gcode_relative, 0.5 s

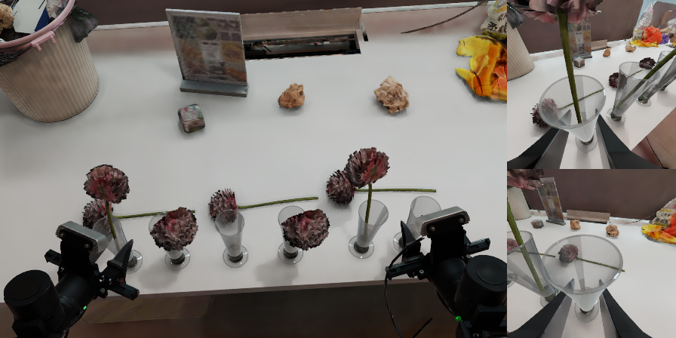R 363 -256 80, 92 26 -28, 28 -96 0, 35. L 333 244 87, 87 -39 -29, -41 -91 1, 36. Camera -7 -16 849, 53 4 -84, 1 -100 -4

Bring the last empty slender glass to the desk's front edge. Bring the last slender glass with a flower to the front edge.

T1 G91 G1 X0.4 Y-0.1 Z-9.7 A-0.5 B0.8 C-0.2 S23.9
T2 G91 G1 X-0.1 Y0.3 Z-11.9 A0.3 B0.5 C-0.2 S25.4
